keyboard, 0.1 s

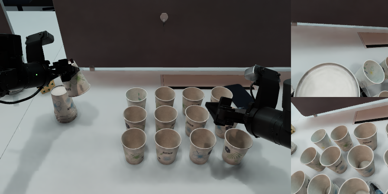R 174 372 392, -44 41 80, 87 43 26, 85. L -214 380 551, 44 44 78, 88 -36 -30, 56. Camera 583, 0 65 76, 100 0 0

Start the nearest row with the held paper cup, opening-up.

R> a15 r1 w2 k4 e4 j7 L> d22 f2 s11 k4 q4 l7 x10
